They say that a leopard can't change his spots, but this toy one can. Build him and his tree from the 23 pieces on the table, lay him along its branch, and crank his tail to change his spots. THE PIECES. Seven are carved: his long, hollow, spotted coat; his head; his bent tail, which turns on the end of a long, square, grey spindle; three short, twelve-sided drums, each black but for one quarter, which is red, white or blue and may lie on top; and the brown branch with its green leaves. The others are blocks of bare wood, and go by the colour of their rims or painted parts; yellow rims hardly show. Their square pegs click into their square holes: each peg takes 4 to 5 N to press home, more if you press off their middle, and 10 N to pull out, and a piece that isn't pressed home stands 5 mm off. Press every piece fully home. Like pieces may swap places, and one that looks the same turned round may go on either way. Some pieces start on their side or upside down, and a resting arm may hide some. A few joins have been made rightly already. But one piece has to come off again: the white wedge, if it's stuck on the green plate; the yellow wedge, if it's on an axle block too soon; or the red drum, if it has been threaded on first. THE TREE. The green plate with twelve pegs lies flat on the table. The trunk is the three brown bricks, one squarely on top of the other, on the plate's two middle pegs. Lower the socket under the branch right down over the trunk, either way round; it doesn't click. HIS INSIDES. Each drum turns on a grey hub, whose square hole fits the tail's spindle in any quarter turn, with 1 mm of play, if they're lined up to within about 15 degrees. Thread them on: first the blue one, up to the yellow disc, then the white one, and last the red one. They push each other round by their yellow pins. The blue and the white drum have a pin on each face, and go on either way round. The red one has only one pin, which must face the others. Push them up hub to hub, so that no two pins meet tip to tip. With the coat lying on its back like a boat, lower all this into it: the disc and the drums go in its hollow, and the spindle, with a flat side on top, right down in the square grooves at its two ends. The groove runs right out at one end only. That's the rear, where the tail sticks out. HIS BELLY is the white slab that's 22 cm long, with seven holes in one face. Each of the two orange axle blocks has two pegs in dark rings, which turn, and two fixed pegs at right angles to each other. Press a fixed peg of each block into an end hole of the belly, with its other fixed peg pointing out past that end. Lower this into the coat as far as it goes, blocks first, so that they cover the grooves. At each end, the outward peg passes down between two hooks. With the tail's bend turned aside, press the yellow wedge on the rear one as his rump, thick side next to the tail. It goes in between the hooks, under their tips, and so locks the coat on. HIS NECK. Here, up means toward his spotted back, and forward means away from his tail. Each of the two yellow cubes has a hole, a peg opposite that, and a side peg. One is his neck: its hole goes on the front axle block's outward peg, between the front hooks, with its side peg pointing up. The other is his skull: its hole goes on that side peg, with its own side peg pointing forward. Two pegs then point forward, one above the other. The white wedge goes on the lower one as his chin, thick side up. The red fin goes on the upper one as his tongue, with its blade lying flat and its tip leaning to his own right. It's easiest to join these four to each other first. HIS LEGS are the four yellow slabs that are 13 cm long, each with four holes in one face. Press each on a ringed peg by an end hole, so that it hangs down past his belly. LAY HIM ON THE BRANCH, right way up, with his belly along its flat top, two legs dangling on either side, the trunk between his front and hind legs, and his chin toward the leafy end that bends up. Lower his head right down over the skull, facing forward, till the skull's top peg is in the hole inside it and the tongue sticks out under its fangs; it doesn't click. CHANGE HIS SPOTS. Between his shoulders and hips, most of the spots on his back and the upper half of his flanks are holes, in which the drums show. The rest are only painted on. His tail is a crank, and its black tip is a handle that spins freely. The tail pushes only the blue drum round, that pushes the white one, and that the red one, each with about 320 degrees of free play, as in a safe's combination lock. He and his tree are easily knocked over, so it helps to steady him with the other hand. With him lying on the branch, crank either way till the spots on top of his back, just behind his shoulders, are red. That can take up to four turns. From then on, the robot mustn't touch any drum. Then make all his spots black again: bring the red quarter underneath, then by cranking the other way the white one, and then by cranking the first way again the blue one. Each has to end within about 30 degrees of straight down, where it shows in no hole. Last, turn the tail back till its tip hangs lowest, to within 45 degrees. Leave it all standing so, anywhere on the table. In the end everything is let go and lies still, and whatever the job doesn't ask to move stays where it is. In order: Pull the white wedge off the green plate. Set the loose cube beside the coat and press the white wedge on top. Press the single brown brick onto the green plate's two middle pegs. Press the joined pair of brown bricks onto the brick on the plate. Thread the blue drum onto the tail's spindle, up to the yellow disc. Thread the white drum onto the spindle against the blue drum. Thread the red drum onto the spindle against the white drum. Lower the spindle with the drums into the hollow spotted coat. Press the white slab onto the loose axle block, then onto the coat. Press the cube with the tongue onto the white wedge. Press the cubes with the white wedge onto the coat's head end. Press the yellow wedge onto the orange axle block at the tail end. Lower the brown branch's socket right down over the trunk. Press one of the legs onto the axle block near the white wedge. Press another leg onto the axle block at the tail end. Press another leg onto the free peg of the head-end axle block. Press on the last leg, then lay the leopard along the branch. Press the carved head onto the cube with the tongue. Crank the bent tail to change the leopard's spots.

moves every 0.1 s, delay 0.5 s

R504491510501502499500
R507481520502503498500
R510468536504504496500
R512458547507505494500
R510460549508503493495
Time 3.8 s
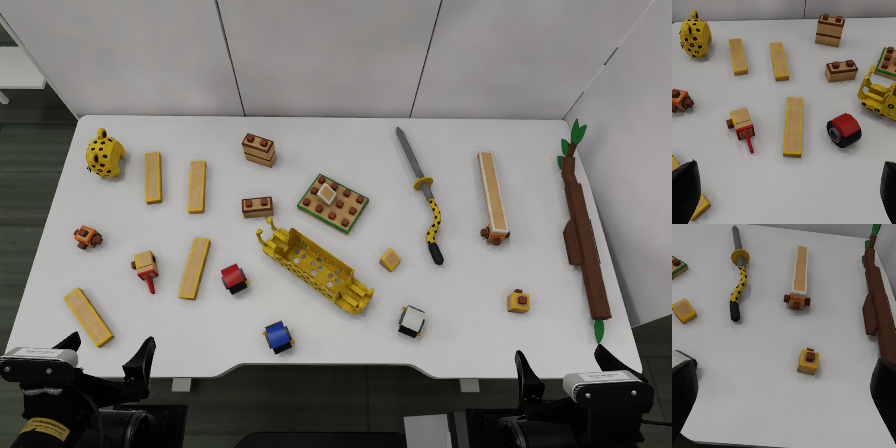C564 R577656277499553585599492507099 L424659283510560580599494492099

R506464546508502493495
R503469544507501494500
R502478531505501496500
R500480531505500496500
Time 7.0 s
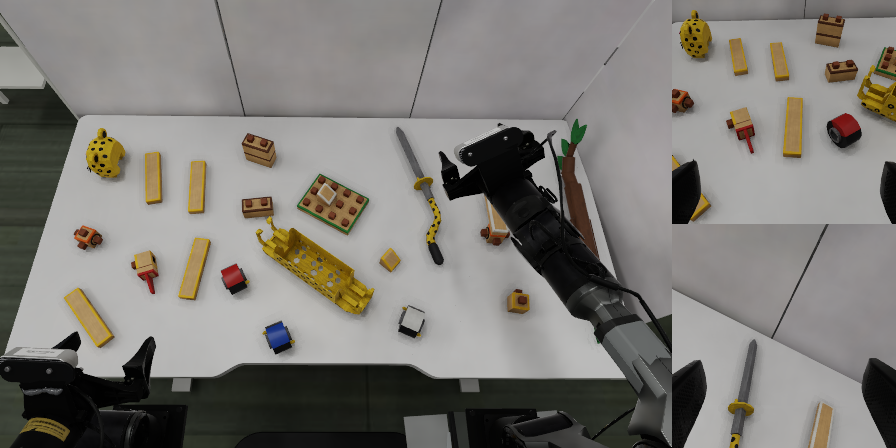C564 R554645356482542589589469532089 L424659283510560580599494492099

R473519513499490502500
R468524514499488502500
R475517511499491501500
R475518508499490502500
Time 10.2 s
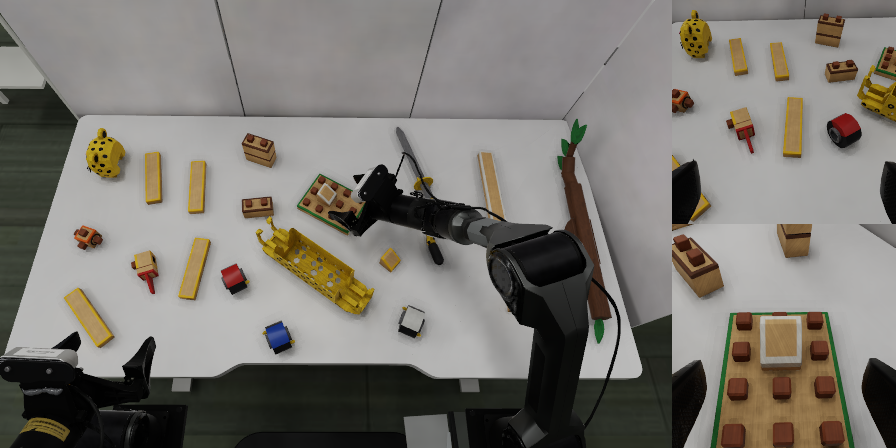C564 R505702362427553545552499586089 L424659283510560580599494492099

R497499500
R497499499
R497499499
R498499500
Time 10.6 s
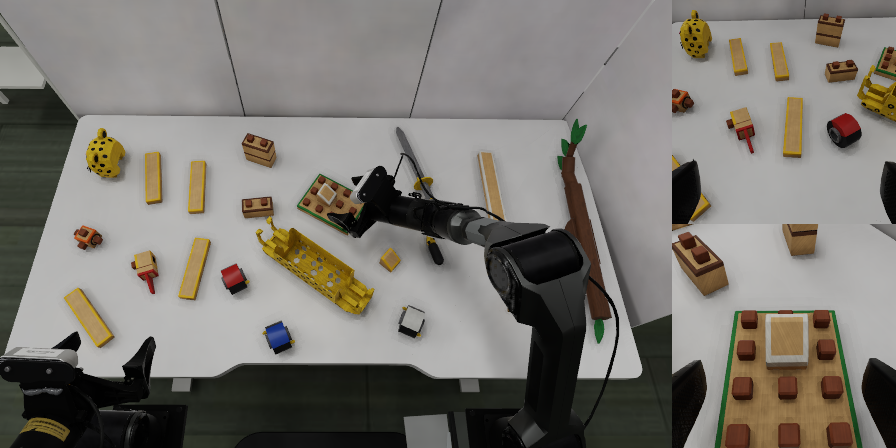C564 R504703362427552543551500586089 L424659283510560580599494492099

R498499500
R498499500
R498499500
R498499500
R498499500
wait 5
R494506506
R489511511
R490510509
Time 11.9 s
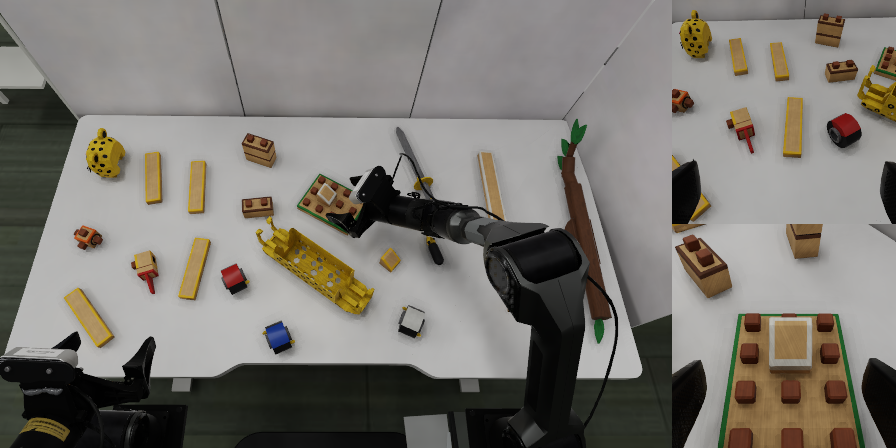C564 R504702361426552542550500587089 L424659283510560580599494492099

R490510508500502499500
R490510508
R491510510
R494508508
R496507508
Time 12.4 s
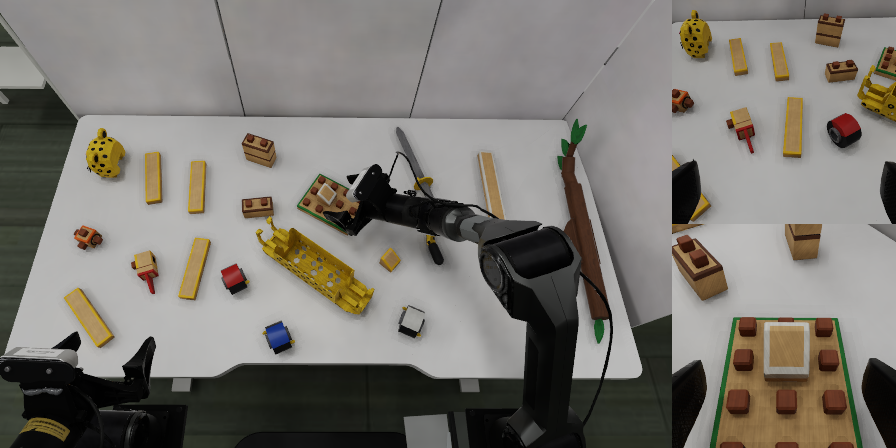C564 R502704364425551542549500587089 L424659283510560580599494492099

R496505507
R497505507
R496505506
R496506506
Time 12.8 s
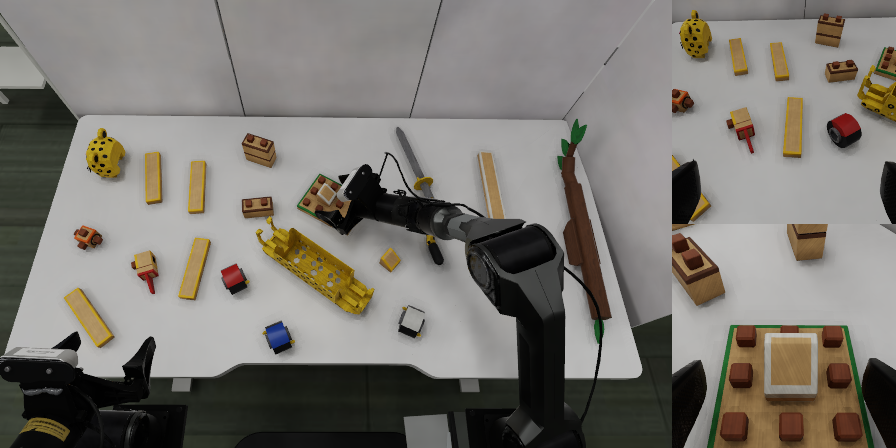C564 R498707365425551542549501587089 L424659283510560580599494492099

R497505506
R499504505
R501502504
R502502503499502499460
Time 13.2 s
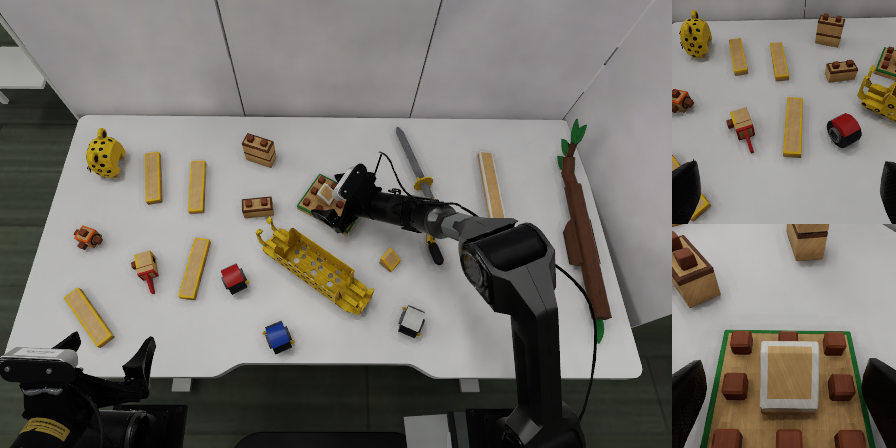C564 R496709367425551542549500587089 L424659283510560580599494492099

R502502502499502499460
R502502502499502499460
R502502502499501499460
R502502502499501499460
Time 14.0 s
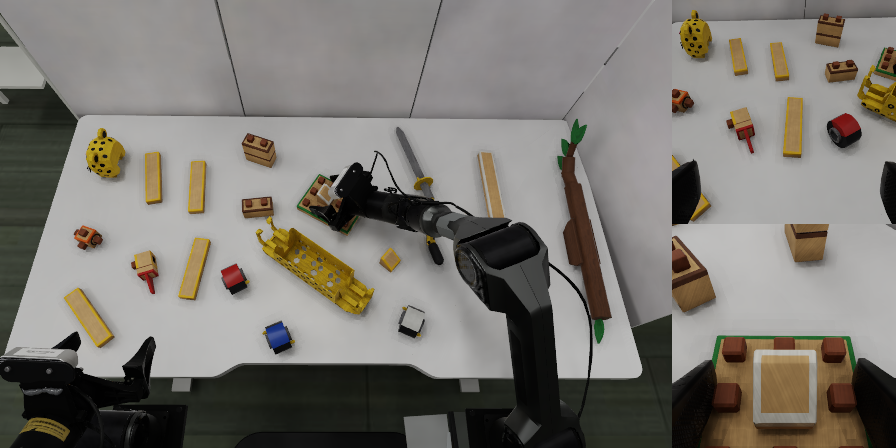C564 R494710368425551542549500587077 L424659283510560580599494492099

R502502501
R502502501
R502502501
R502502501
R502502501
R502502501
R502502501
R502502501
R502502501
R501489500 L506498502499501496500
R500475499 L512496504498503492500
R495464494502499499490 L518493507496504487492
R489453489505497498490 L522489509496504484492
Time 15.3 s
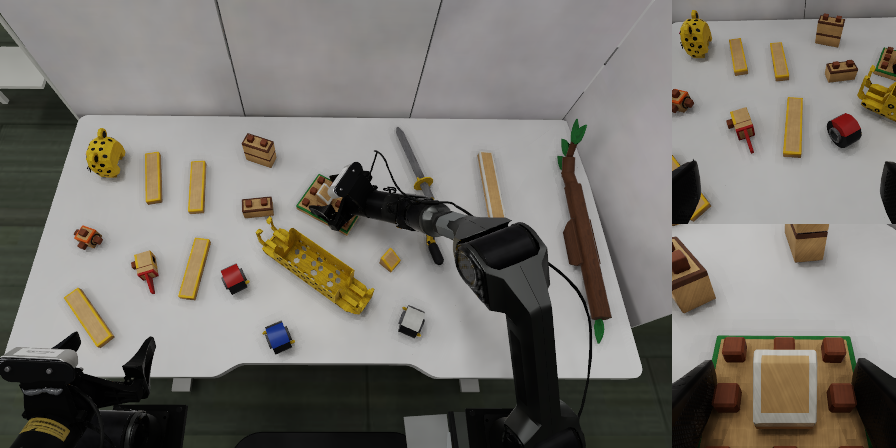C564 R494710368425551542549500587077 L424659283510560580599494492099

R485451487507496498490 L521487509497504485500
R481453481508495497490 L522487508497503485495
R480455477509495497490 L522487508496503484495
R481456475510496496490 L523487508496503484500
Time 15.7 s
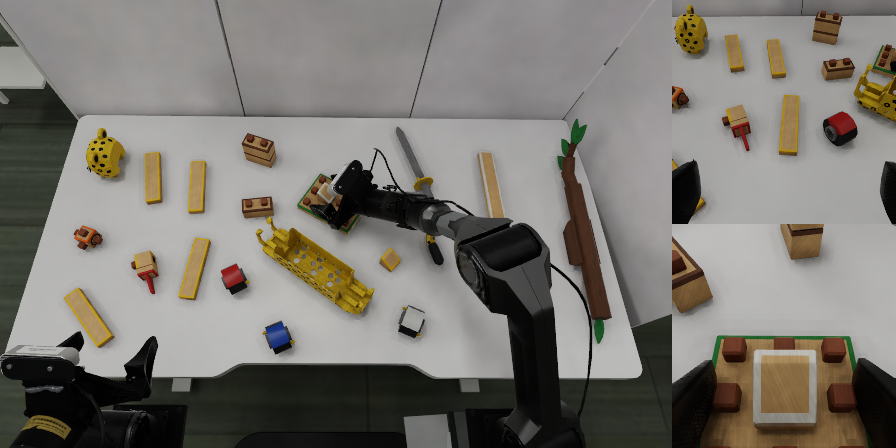C564 R495708368428554543551501586077 L426660284513561578599490491097

R482456473511496496490 L523487508495503484494
R484456472511496495490 L523487508495503484495
R485457471512496495490 L523487508495502484500
R488457471512496496490 L522486509494502484495
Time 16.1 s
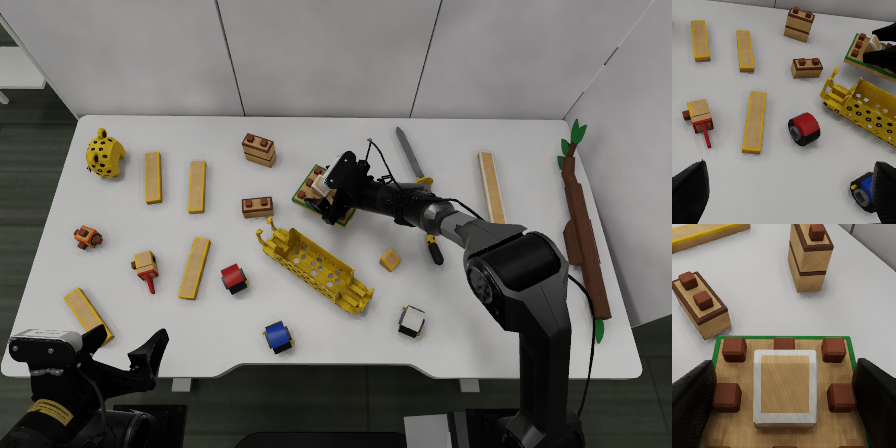C564 R492697366430555544550495586077 L431658285524563574597477489089

R490458470512497496490 L522486509494502485495
R491458470512497496490 L522486508493501484500
R493459468512497496490 L522487508493501485494
R495460465511497496490 L523488508492501485495
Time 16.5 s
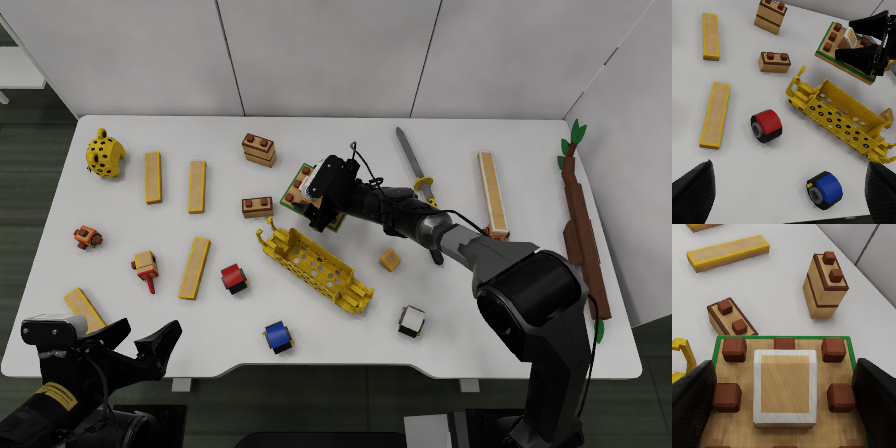C564 R487686359432556548548484586077 L438655287536563569591461488082

R497462464512497496490 L523488508492501485500
R501466462512498495490 L522488508492500485495
R504470460512498494490 L522487508492500485495
R506473460511498494490 L522488507492500486500
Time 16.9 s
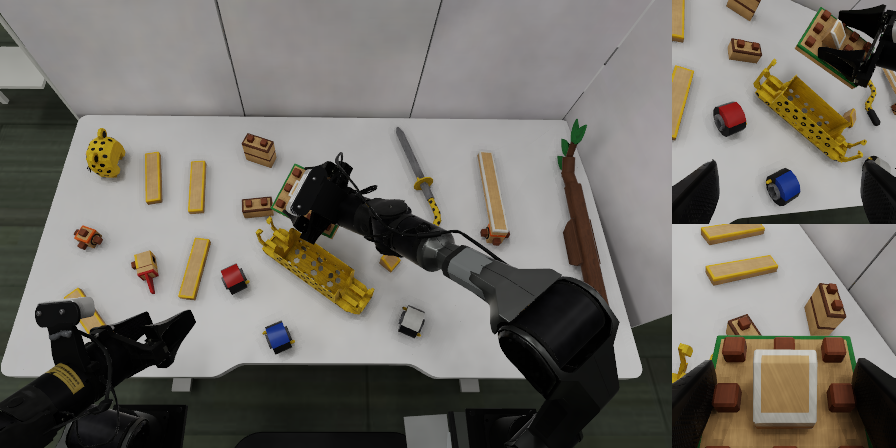C564 R484673349436555554544469584077 L446652289548562562583445491076

R510478460511499493490 L522488508491500486495
R514481460512499492490 L522489508490499486495
R516484460512499491490 L522489508490500487500
R520485462513499491490 L523489508490499486494
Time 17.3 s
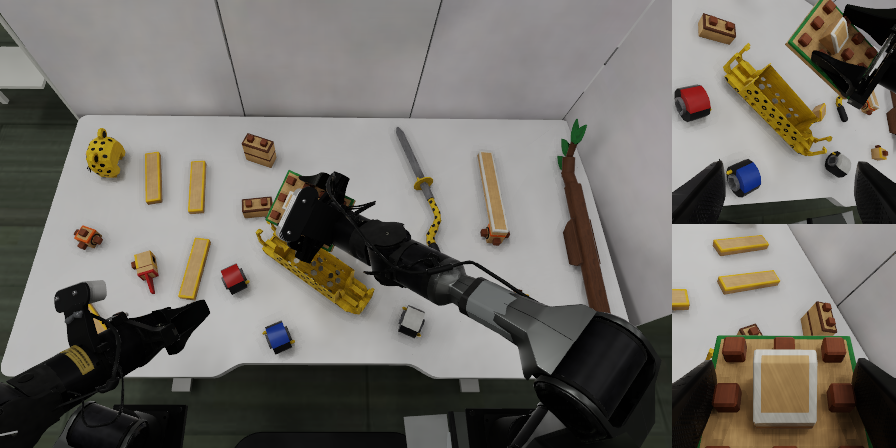C564 R483664339438553558541459581077 L452650291556561556575434496071

R523486463513499491490 L524489508489499486495
R523487468512499492490 L522490508490499487500
R522488473512499493490 L524490509488498487495
R522489476512499493490 L528490509485498486495
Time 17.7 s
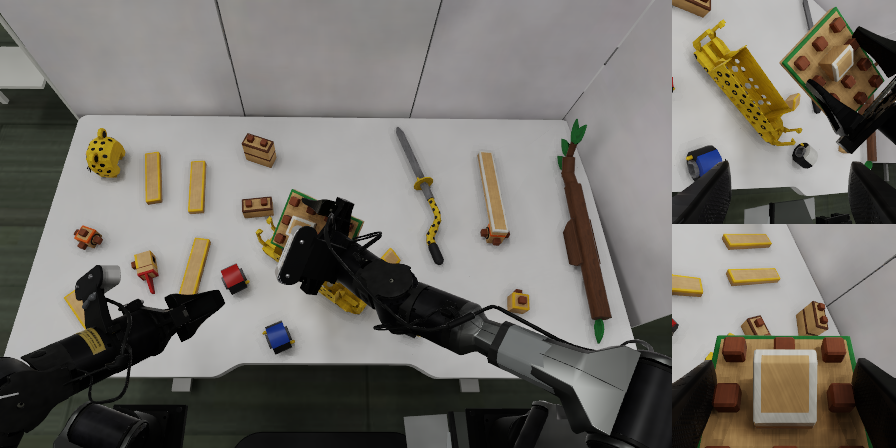C564 R486658324444552564536445575077 L460648292565558549564423505064

R515491485508498496490 L531490510483497484493
R507492493505498498490 L532491511482496484495
R501493497503498499490 L531493511482496485493
R499494498503498499490 L529494510483496487495
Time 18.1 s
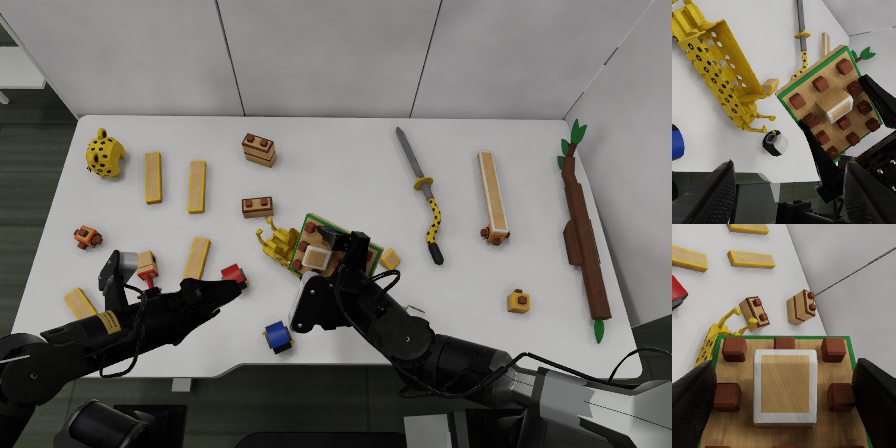C564 R493655312449549570530433568077 L466646294572555542554417516058

R499494498503498500490 L522494508487497490500
R499494498502497500490 L519495506489497492500
R499495498502497500490 L517496505490497493500
R498495498502497500490 L516497505491498493500
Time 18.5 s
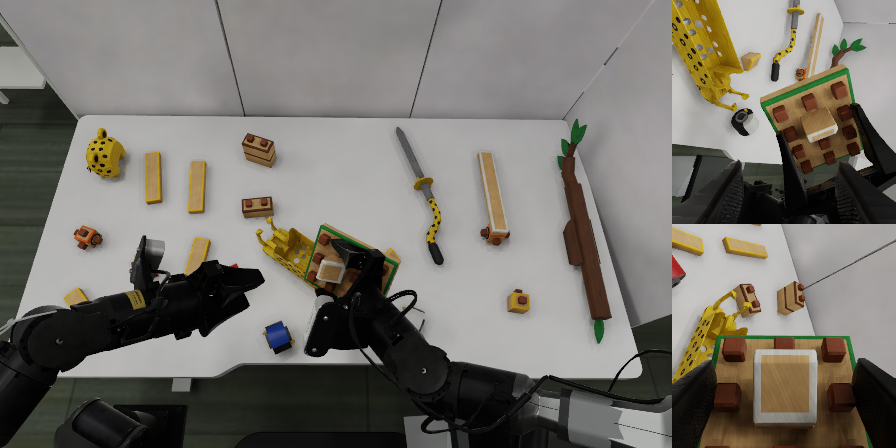C564 R498654307452547574527428564077 L476645297579551534541415534049

R497495497501497500490 L514497505493498494500
R497495497501497500490 L511496504495499495500
R497495498502497500490 L511497504495499496500
R497494498501497501490 L511496504495498496500
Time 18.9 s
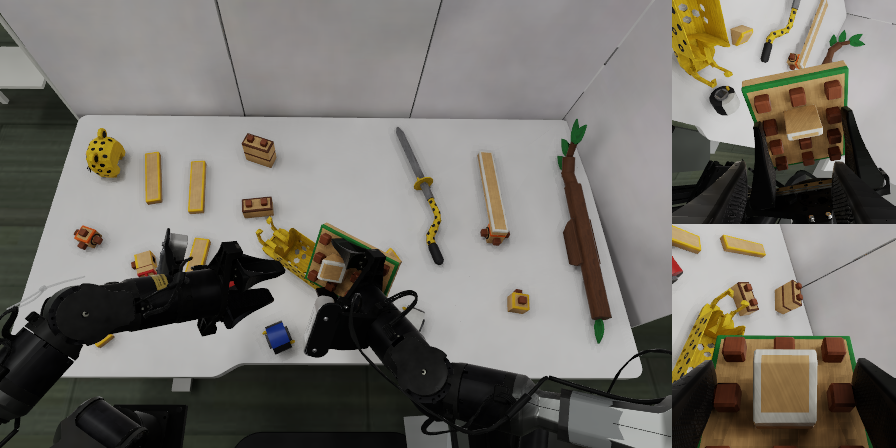C564 R498654307452547574527427563077 L482644298582549529532418547046

R497494497 L512497504494498496500
R497495497 L510497504495498496500
R497495497 L507497503497499497500
R497495497 L505496502
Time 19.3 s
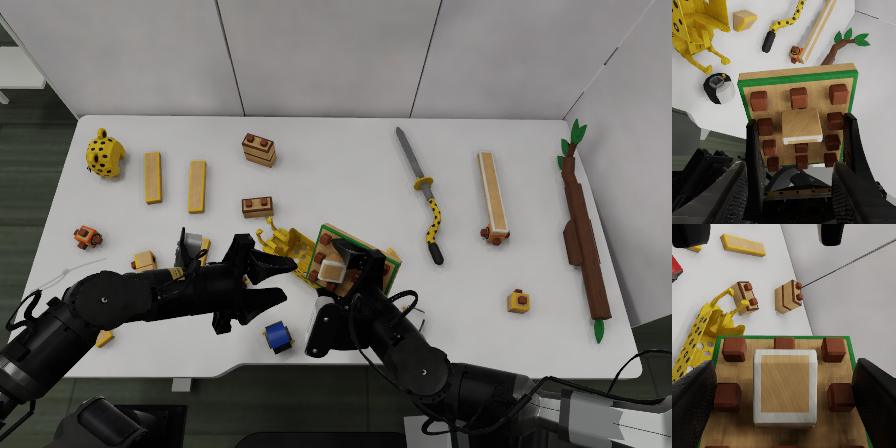C564 R498654307452547574526427563077 L486646300584548526527422557046

R497495497 L504496501
R497495497 L503496501
R497495498 L503497501
R498497498 L503497501
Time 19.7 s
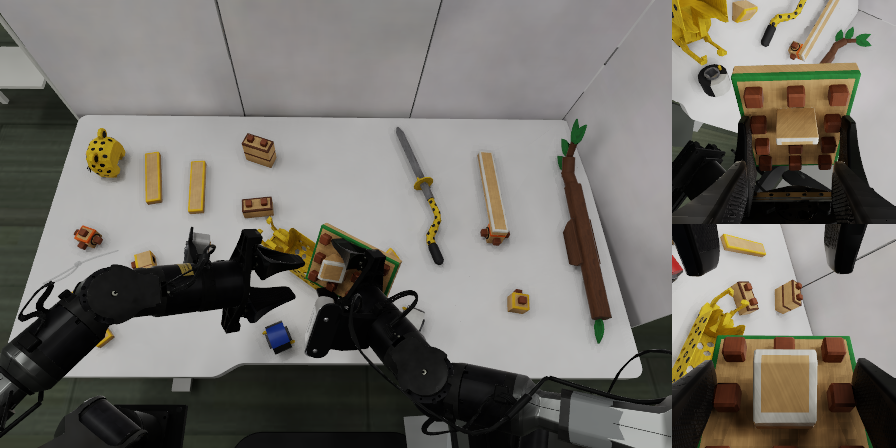C564 R498654307452547574526427563077 L489646300585547525524425561046

R499498499 L503497501
R499498500 L503497501
L503497501
L503497501
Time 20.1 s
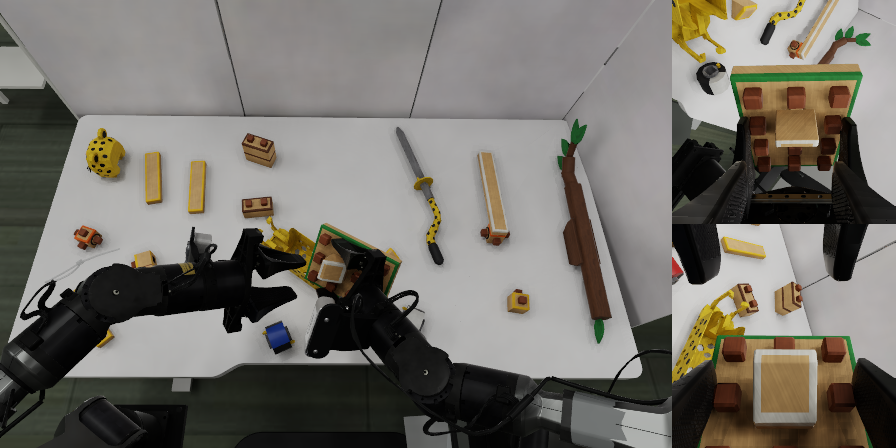C564 R498653307451546574526427563077 L489646300585547525524425562046

L502497501
L501498501
hold
hold
hold
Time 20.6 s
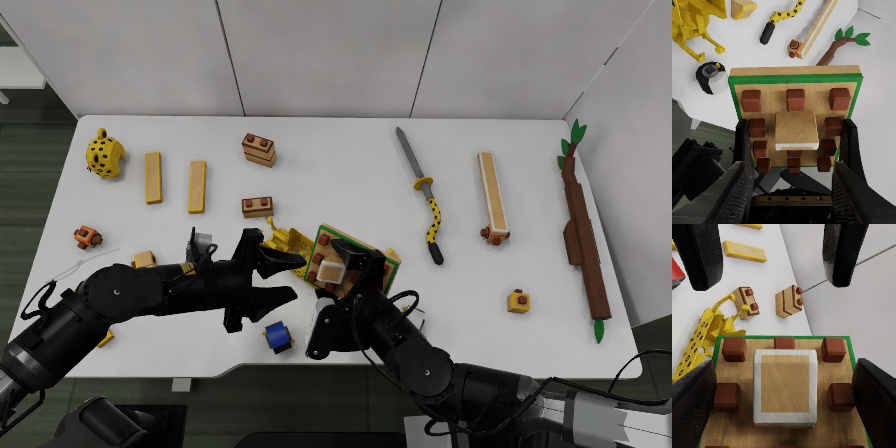C564 R498653307450546574526427563077 L490646300585547525523425562046

hold
L509504503
L516508505499500500500
L518510506
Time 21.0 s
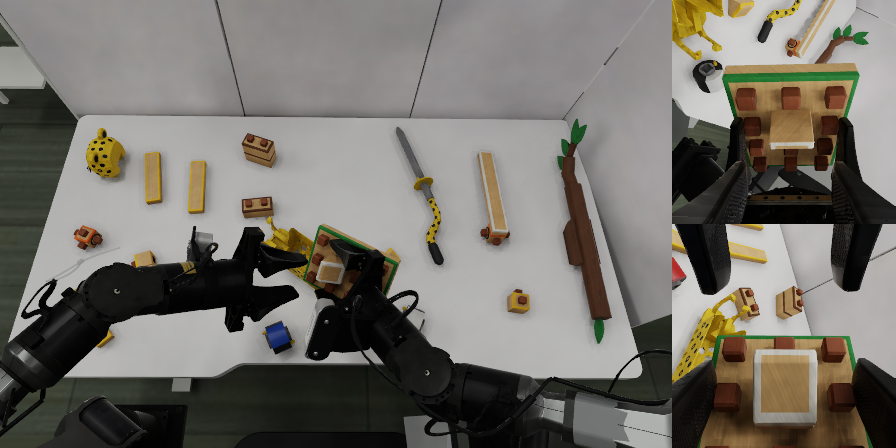C564 R498653307450546573525427563077 L490645300585546525523425562046

L513507505
L510505504
L509504503
L509504503
L508504503
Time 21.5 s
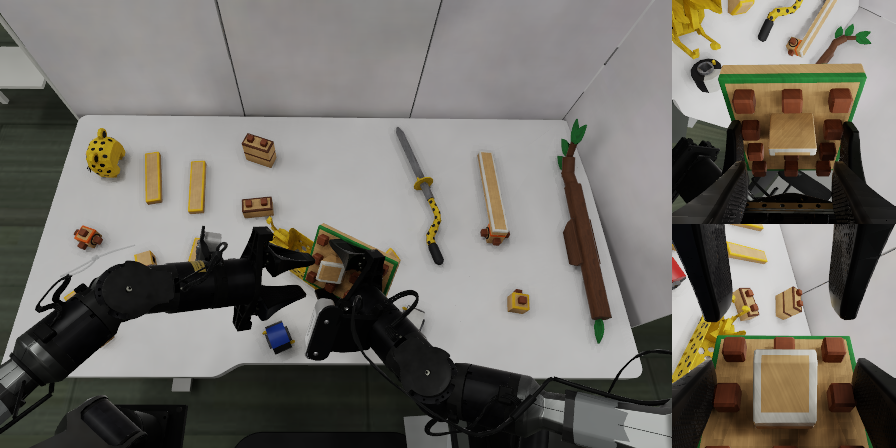C564 R498653307450546573525426563077 L492646301585546524523426563046

L508504503
L508504503
L508503502
L506502502
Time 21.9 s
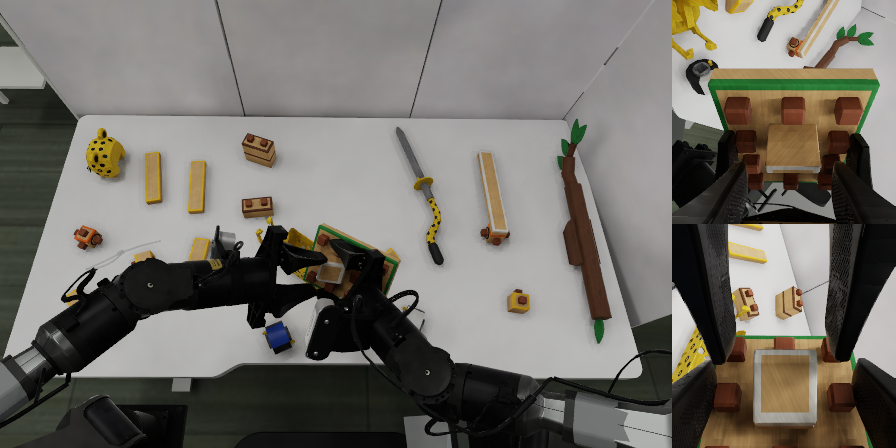C564 R498653307450546573525426563077 L497649302585547524522426564046

L503501501
hold
L500500499500501501460
L500500499500501501460
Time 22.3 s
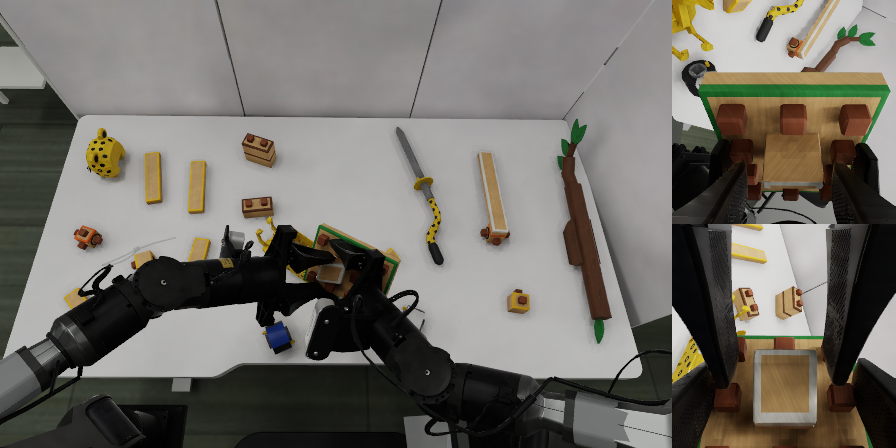C564 R498653307450546573525426563077 L499651303585547524522426564046

L500500499500500500469
L500501498500501500470
L500501498500501501470
hold
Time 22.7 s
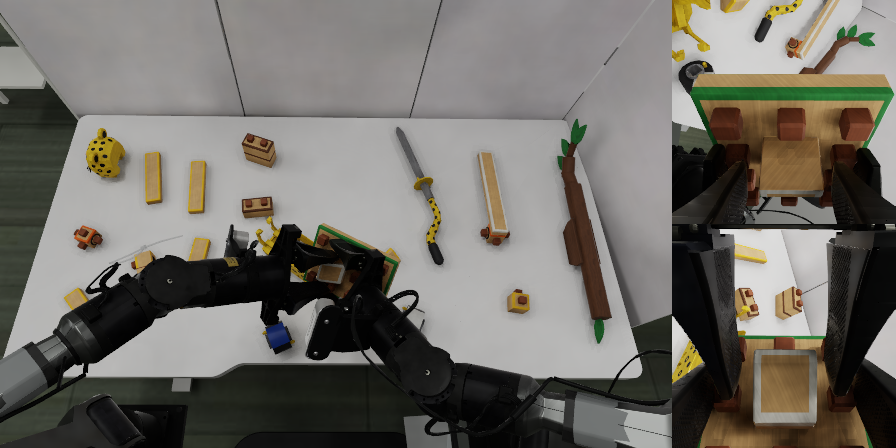C564 R498653307450546573525426563077 L501651304585546524522426563039

hold
hold
L500501498
hold
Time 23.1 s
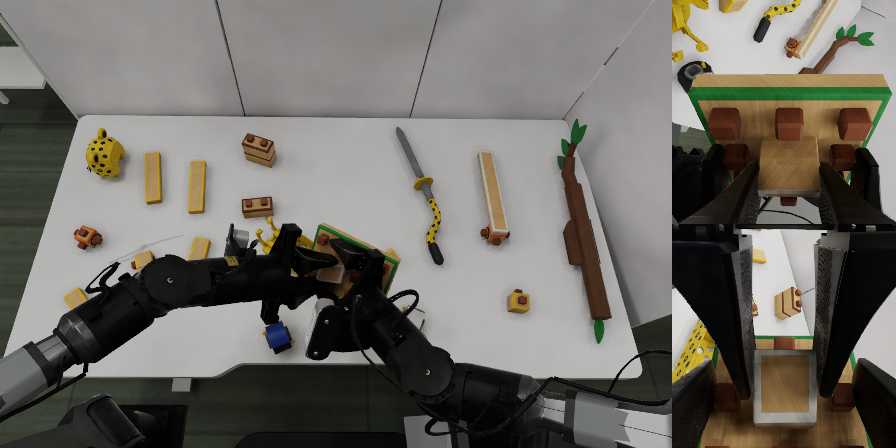C564 R498652307450546574525426563077 L501651304585546524522426563031

hold
hold
hold
R502503501500501499490 L500499498
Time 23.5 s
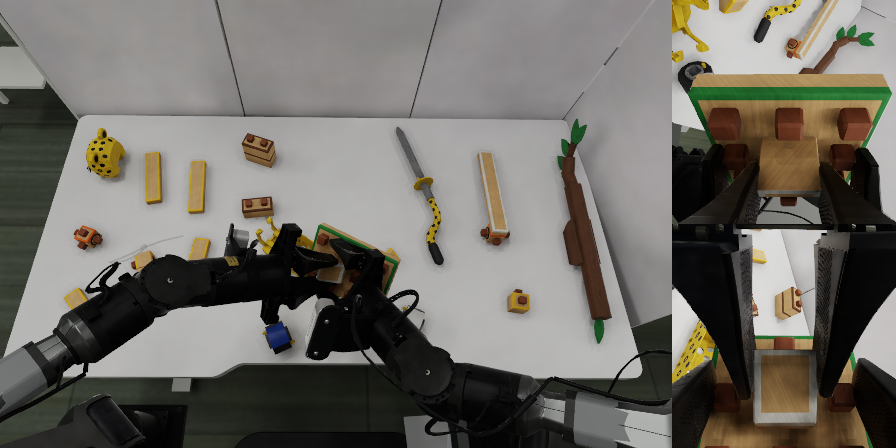C564 R498652307450546574525426563077 L501651304585547524522426563031

R504505502500502498490 L501497498500501499490
R506507503500503498490 L501495497
R508510504500504497490 L501494497501501498490
R509512505499504496490 L501492496
R511514507499505496490 L502491496501501497490
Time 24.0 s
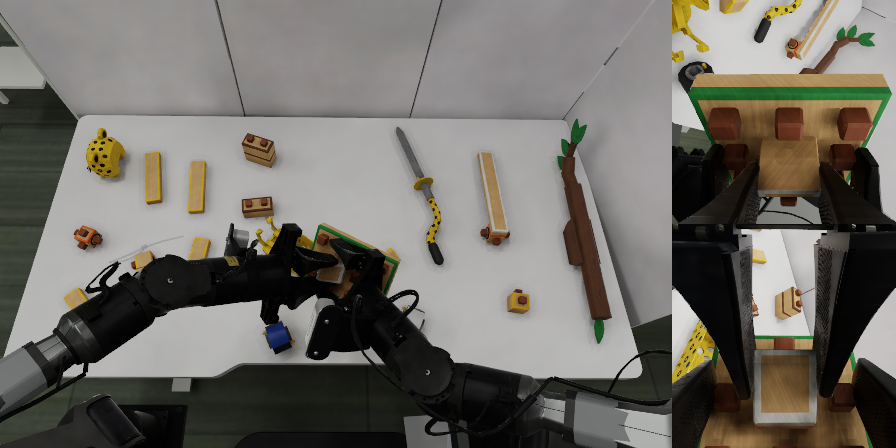C564 R498652307450546574525426563077 L501651304585547524523426563031

R513516508499506495490 L502489495501501497490
R514518509499506494490 L502487494501502496490
R516521510499507493490 L503486494501502496490
R518523511498508493490 L503484493502502496490
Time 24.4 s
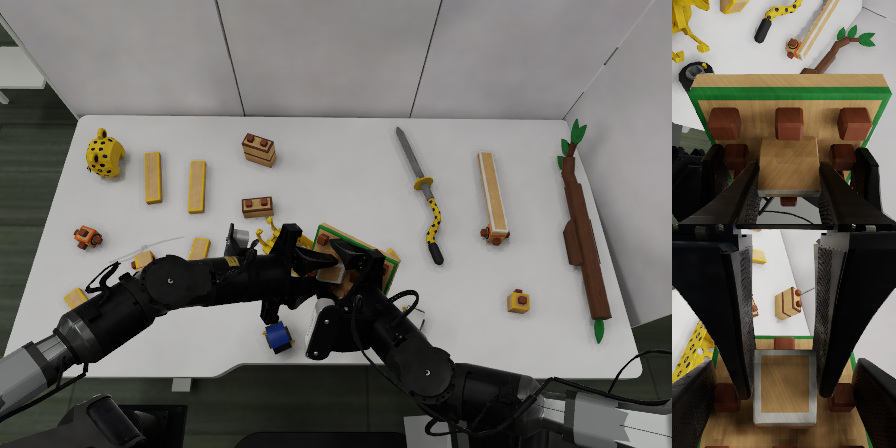C564 R498652307450546574525426563077 L501651304585547524523426563031

R519524511498508492490 L503483492501502495490
R520526512498509492490 L503482492501503495490
R522528513498509491490 L503481491502503495490
R523529514498510491490 L504479490502503494490
R524530514498510490490 L504479490502503494490
R525531514498510490490 L504478490502503494490
R525531514498510490490 L504478490501503494490
R524531514498510490490 L504478490501503494490
R524531514497510490490 L504478489501503494490
R525531514497510490490 L504479489501503494490
R525531514497510490490 L504478489501503494490
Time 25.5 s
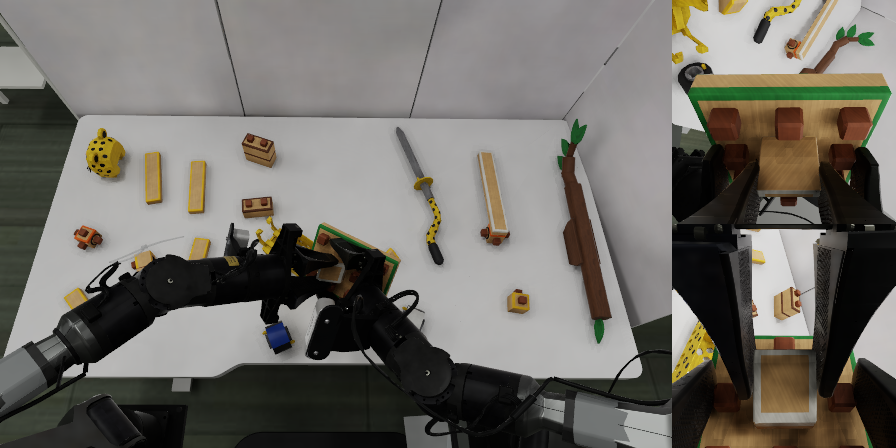C564 R498652307450545574526426563077 L501651304585547525523425563031

R524531514498510490490 L504478490501503494490
R524531514498510490490 L504478489501503494490
R525531514497510490490 L504478489501503494490
R525531514497510490490 L504478490501503494490
R524531514497510490490 L504478489501503494490
R524531514498510490490 L504478489501503494490
R524531514498510490490 L504478489501503494490
R525532514497511490490 L504478489501503494490
R526532514497511489490 L504477489501504494490
R527533515497511489490 L504476488501504493490
R528533515497511489490 L505475488502504493490
R529534515497512489490 L505475488501504493490
R529535515497512488490 L505474487501504493490
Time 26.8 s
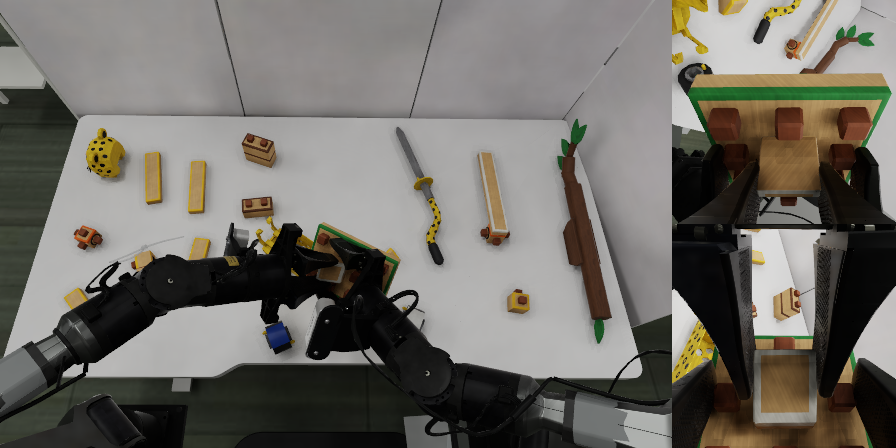C564 R498652307450545574526426562077 L501651304585547525523425562031

R530536516497512488490 L505474487501504493490
R531536516497513488490 L505473487501504493490
R532536516497513488490 L505472486502504492490
R533536516497513488490 L505471486502504492490
R533536517497513488490 L505472486502504493490
R533536516497513488490 L505472486501504492490
R533536516497513488490 L505472486501504492490
R533536516497513488490 L505472486502504493490
R532536516497513488490 L505472486501504493490
R532536516497513488490 L505472486501504492490
R533535516497513488490 L505471486502504492490
R533535516497513488490 L505472486502505492490
R532535516497513488490 L505472486502504492490
R532535516497513488490 L505472486502504492490
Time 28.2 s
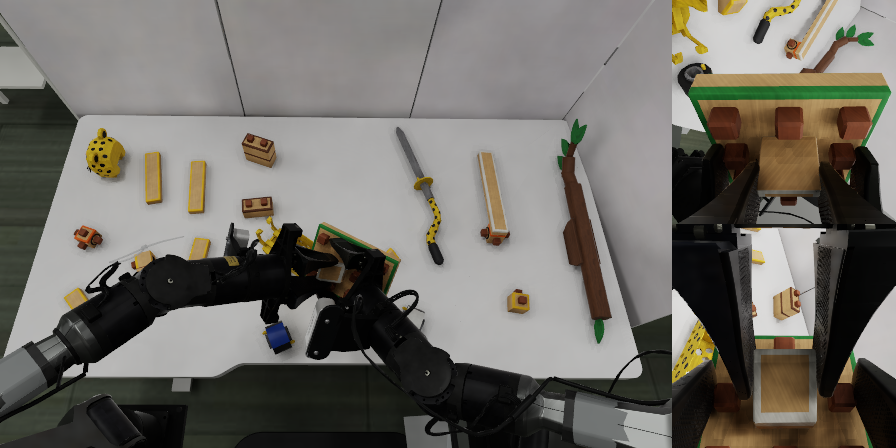C564 R498652307450545574526426562077 L501651304585547525523425562031

R525533512497510489490 L504475489501503493490
R510514503499503495490 L501487497500501497490
R506508502499502497490 L500493500
R506508502499502497490 L499494500
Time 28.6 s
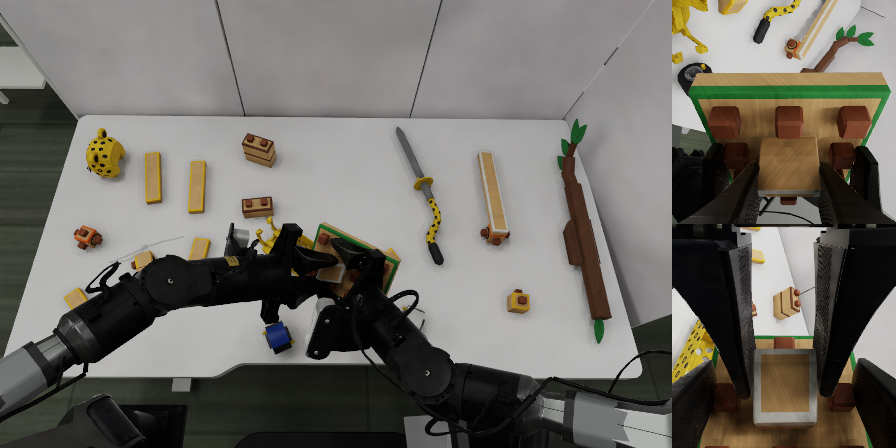C564 R498652307450545574526426562077 L501651304585547525523425562031

R506508502500502497490 L499495501
R505508501500501497490 L499495501
R505508501499501497490 L499495501
R505508501500501496490 L499495501
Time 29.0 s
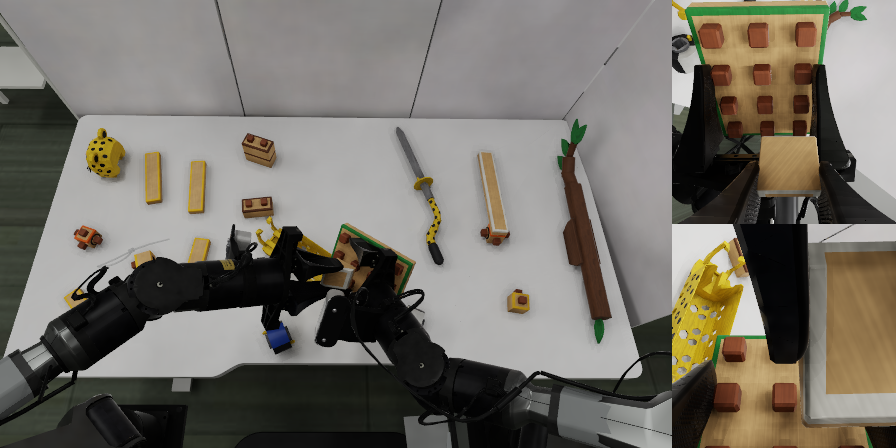C564 R505661311463552577526426562077 L502644300589541520521424561031

R505508501500501496490 L499496501
R505508501500501496490 L499496501
R505508501500501496490 L499496501
R505508501500501496490 L499496501
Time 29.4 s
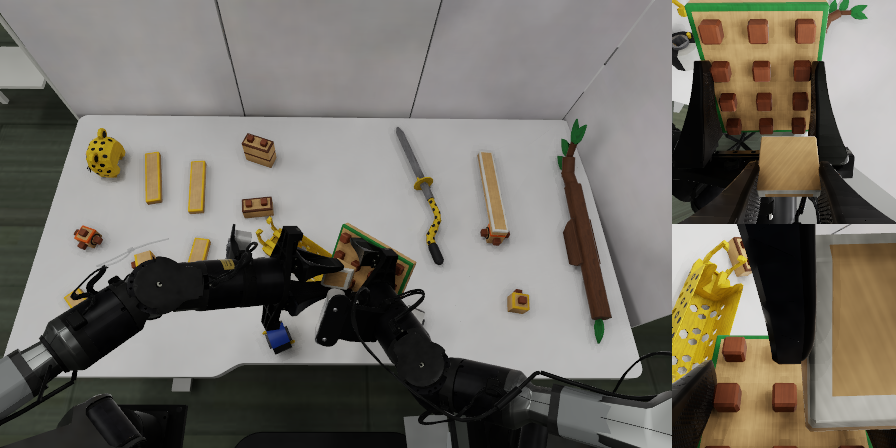C564 R506661311463552577526426562077 L503644300589541520521424562031

R505507501500501496490 L499496501
R505507501500501496490 L499496501
R504507501500501497490 L499496501
R504507501500501497490 L499497500
R504507501500501497490 L499497501
R503506501 L499497501
R503505501 L499497501
R503505501 L499497500
R503505501 L499497500
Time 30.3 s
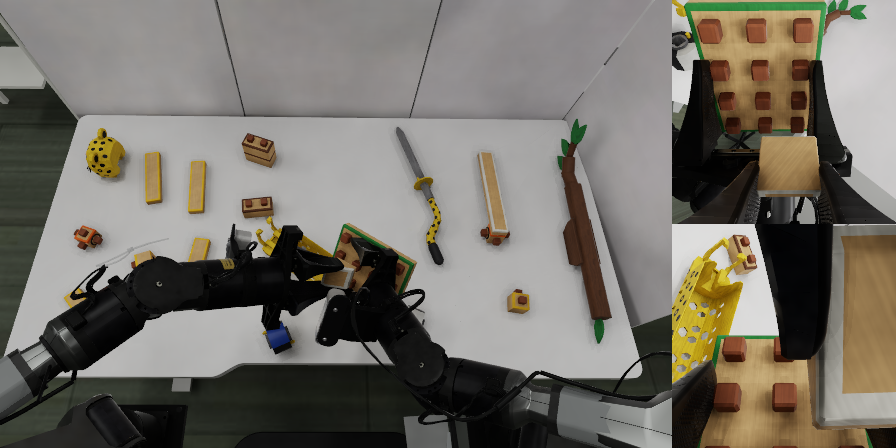C564 R506662311464552577526426562077 L503644300589541520521424562031

R503505501 L499498501
R503505501 L499498501
R503505501
R503504500
R502503500
hold
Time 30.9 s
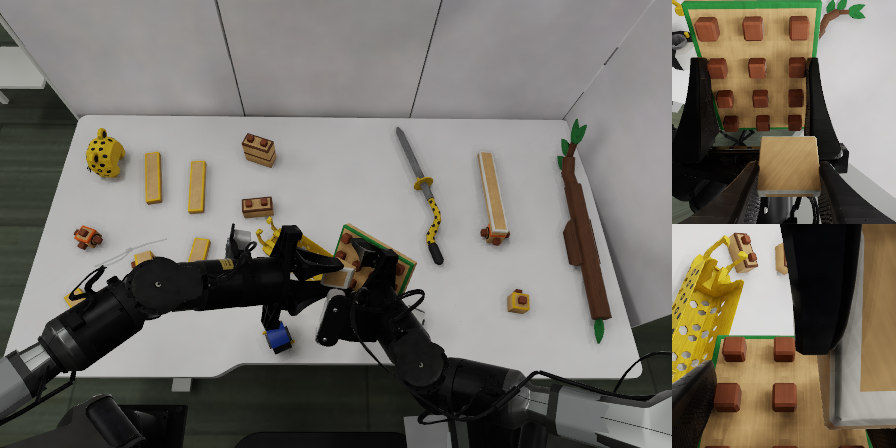C564 R506662311464552577526426562077 L502643300589541520521424561031

hold
hold
hold
hold
hold
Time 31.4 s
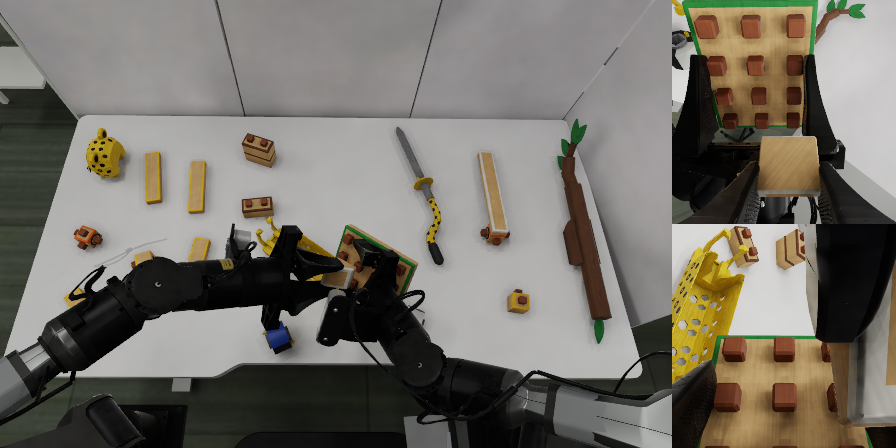C564 R507663311466553578525425562077 L502643300589541520521424561031

R505493506499503503490
R510485511499506507490
R518475519499511512490
R522464523499514516490
R526458525499515519490
R530456524499516520490
R532456522500515520490
R533456520501515520490
R535455517502514520490
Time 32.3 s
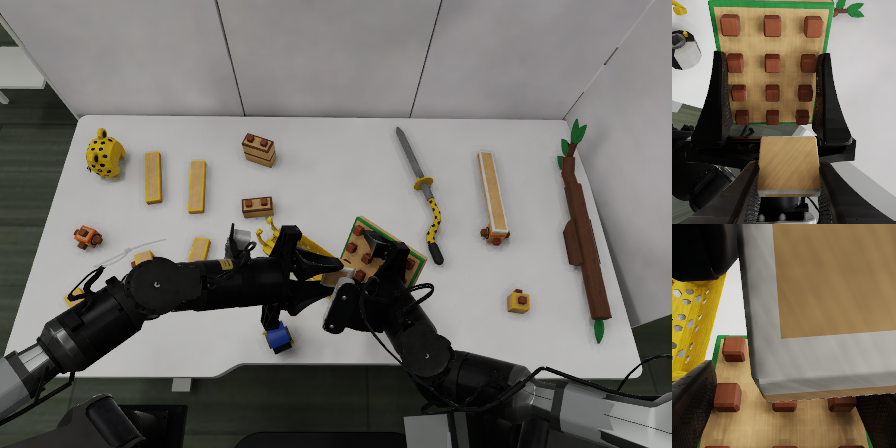C564 R510661314469552579530426561077 L502643300589540520521423561031

R536454515503514521490
R539453512504514521490
R540452510505513522490
R542452506506513522490
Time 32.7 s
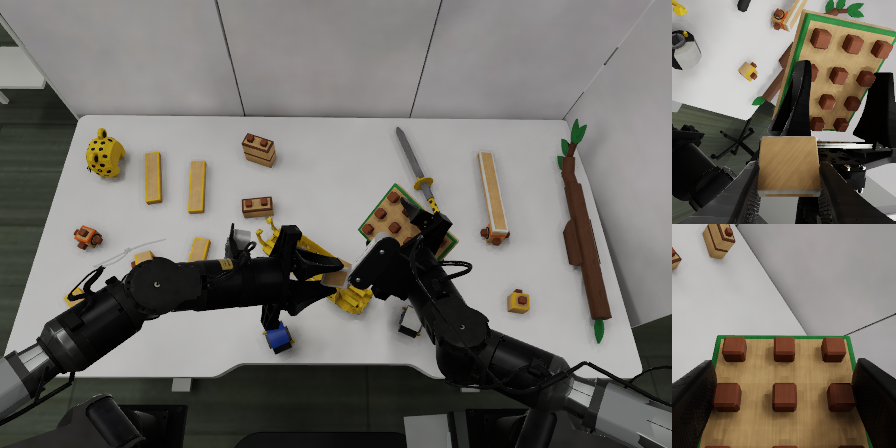C564 R522648324476546585558436551077 L502643300589540520521423561031

R543451503506513522490
R540453500507512522490
R539455499507511522490
R522479507502508521490
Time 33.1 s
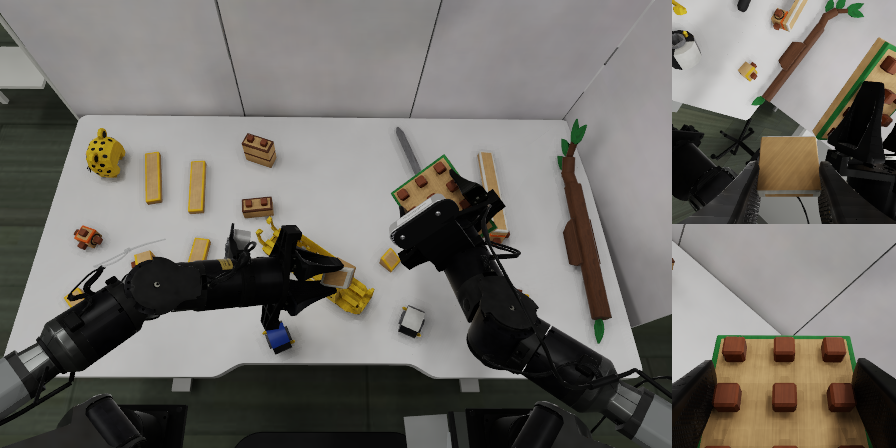C564 R535635329484539591577448536077 L502643300589540520521423561031

R504500516496504520490
R487518519493499515490
R477526519492496511490
R473530517492495508490
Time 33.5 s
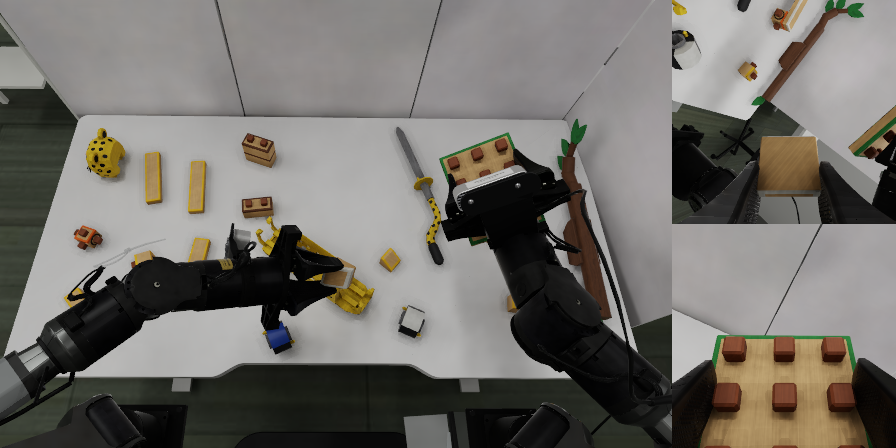C564 R551622331493531595592464518077 L502643300589540520521423561031

R480519511495495506490
R481521510495496506490
R480525510494496506490
R478532512492496506490
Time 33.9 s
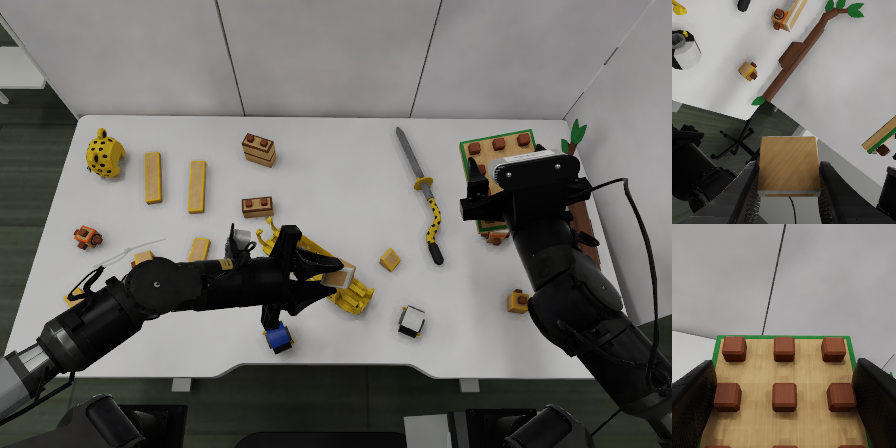C564 R554624335496535594598481512077 L502643300589540520521423561031

R482523508494496505490
R483524507494497506490
R482528507493497507490
R480534509491497507490
